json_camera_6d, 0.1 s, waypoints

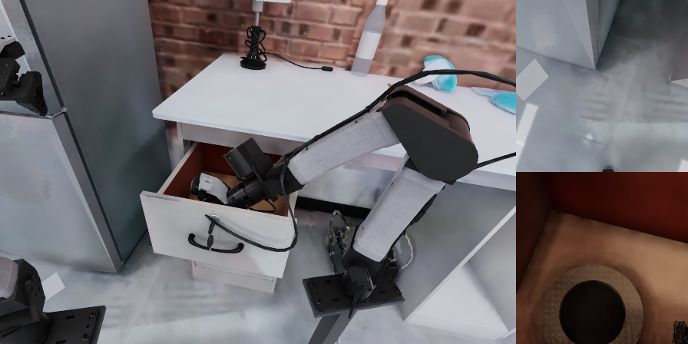R -129 118 603, -80 52 31, -9 -60 79, 72. L -452 -116 472, -14 42 89, 98 -4 18, 94. Camera 248, 9 -80 -60
{"right": {"position": [-0.129, 0.118, 0.603], "rotation": [-0.596, -0.606, -0.527, -0.086, -0.604, 0.792], "gripper": 0.072}, "left": {"position": [-0.452, -0.116, 0.472], "rotation": [-0.110, -0.905, 0.410, 0.983, -0.040, 0.177], "gripper": 0.094}}

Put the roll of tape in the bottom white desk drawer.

{"right": {"position": [-0.132, 0.111, 0.601], "rotation": [-0.580, -0.611, -0.539, -0.106, -0.600, 0.793], "gripper": 0.072}, "left": {"position": [-0.452, -0.116, 0.472], "rotation": [-0.110, -0.905, 0.410, 0.983, -0.040, 0.177], "gripper": 0.094}}
